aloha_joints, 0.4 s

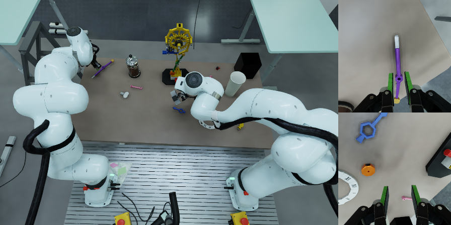R joints 34 -4 4 -136 -30 141 -55, 458 -101 102, 39 -9 -92, 81 50 30, 45. L joints -1 17 9 -111 -2 138 -129, 653 506 69, 18 3 -98, 61 78 14, 23. Camera -143 27 1050, 44 0 -90, 3 -100 1
[-0.015, 0.290, 0.160, -1.939, -0.038, 2.409, -2.258, 0.26, 0.600, -0.070, 0.073, -2.365, -0.521, 2.469, -0.965, 0.50]

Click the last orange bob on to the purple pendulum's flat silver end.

[-0.015, 0.290, 0.160, -1.939, -0.038, 2.409, -2.258, 0.27, 0.597, -0.062, -0.014, -2.331, -0.026, 2.266, -1.355, 0.50]
